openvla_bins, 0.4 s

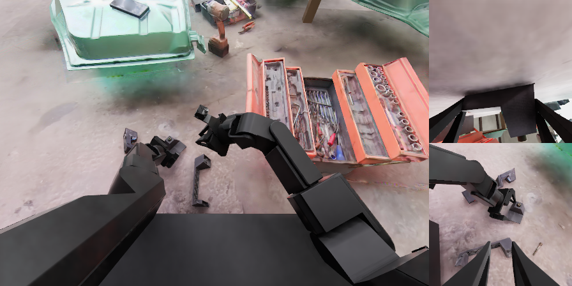R -40 -13 568, -73 12 68, 31 -83 47, 25. L -191 29 828, 28 -10 95, -76 -63 15, 82. Base. Camera 758, 0 -49 -87

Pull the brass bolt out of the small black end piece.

128 128 128 128 128 128 63 125 123 123 128 129 132 154 128 128 128
